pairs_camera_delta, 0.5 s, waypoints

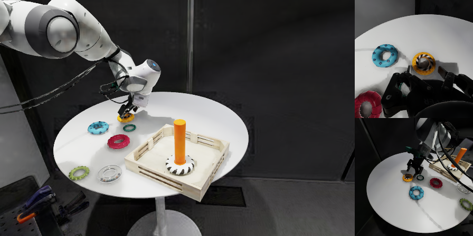R -256 -18 1068, -47 57 67, 56 -39 73, 88. Camera 528, -1 -88 -48

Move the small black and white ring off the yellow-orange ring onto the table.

position x=-18 y=-6 z=+16 rotation rx=-0.1 ry=+0.2 rz=+0.1
